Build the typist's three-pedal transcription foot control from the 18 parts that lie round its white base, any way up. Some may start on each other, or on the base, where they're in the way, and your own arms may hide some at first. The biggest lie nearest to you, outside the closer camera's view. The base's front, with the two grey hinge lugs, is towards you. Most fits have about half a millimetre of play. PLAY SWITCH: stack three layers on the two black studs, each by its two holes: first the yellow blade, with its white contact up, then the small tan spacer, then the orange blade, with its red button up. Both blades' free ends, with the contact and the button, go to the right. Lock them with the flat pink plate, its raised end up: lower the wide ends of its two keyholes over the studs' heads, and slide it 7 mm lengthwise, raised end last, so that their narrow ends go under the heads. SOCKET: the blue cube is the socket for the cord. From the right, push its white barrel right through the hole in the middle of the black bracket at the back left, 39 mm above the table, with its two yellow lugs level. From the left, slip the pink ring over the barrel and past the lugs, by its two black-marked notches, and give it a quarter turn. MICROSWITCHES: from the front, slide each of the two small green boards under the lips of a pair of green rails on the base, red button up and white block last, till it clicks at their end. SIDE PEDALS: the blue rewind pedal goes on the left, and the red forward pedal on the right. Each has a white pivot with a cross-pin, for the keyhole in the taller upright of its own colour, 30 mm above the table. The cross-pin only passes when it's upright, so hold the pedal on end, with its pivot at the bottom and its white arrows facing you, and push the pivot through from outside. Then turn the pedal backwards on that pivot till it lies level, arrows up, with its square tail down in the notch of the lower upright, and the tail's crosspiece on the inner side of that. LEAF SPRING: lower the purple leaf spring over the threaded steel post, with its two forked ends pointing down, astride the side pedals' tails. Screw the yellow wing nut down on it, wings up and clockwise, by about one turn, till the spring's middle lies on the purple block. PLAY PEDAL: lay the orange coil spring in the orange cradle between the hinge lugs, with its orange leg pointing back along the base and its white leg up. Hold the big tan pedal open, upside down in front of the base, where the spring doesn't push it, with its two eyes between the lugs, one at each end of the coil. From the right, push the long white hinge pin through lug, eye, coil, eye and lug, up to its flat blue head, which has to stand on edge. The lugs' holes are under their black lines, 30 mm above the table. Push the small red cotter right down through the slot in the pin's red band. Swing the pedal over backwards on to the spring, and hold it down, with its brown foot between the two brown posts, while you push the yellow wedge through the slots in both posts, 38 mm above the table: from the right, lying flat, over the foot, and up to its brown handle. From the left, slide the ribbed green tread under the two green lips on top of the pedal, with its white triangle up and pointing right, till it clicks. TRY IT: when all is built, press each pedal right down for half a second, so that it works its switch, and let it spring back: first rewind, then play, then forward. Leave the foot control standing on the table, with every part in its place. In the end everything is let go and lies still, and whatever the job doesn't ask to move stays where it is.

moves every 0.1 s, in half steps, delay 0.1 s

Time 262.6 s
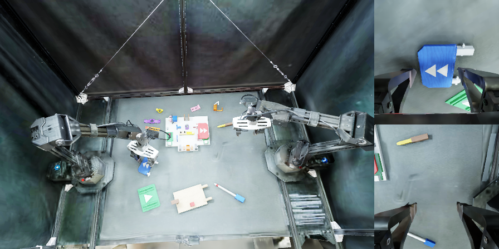C564 R559722341500600500400500500062 L442756317503595469411517542061

L499504499500500500487
L500504500500500500487
L500502500500500500487
L500502500500500500494
L500502500500500500494
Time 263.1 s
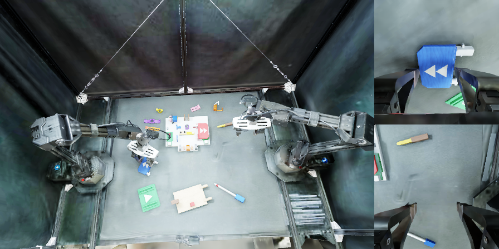C564 R559722341500600500400500500062 L442756317503595469411517542052

L500502500500500500494
L500502500500500500504
L500498500
L500492500
L500482500
L503474500
L504464502
L505460503
